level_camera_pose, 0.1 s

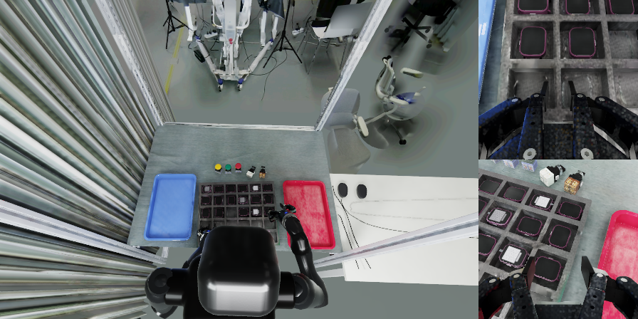R 202 1169 351, -24 75 62, 93 -1 36, 62. L -133 1240 268, -1 83 56, 100 -1 2, 28. Camera 1283, 1 88 48, 100 -1 0
R551792338476575562593499536062 L467810317499583556600499502028

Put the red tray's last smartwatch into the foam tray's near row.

R562786336493572569599500511062 L464800318500581559600499501029
